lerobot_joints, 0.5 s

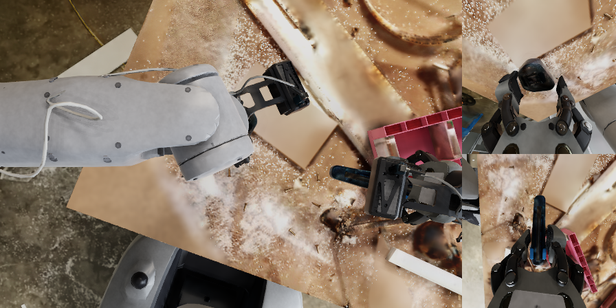R joints -13 -31 16 -110 -10 -47 64, 353 -128 114, -7 50 -86, 99 13 -1, 31. L joints 15 -49 -9 -113 18 23 -78, 359 98 63, 13 -14 -98, -72 -70 1, 70. Camera 288 98 713, 5 -1 -100, 32 -95 3
{"right_j1.pos": -13.3, "right_j2.pos": -31.1, "right_j3.pos": 16.0, "right_j4.pos": -110.1, "right_j5.pos": -9.6, "right_j6.pos": -46.6, "right_j7.pos": 64.0, "right_grip.pos": 25, "left_j1.pos": 14.9, "left_j2.pos": -48.7, "left_j3.pos": -9.2, "left_j4.pos": -113.0, "left_j5.pos": 17.9, "left_j6.pos": 23.2, "left_j7.pos": -77.7, "left_grip.pos": 58}

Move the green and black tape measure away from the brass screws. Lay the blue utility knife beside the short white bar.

{"right_j1.pos": 9.0, "right_j2.pos": -13.8, "right_j3.pos": -12.9, "right_j4.pos": -111.2, "right_j5.pos": -24.0, "right_j6.pos": -57.3, "right_j7.pos": 40.5, "right_grip.pos": 0, "left_j1.pos": 6.9, "left_j2.pos": -68.9, "left_j3.pos": -5.7, "left_j4.pos": -82.6, "left_j5.pos": 13.2, "left_j6.pos": 10.8, "left_j7.pos": -75.4, "left_grip.pos": 24}
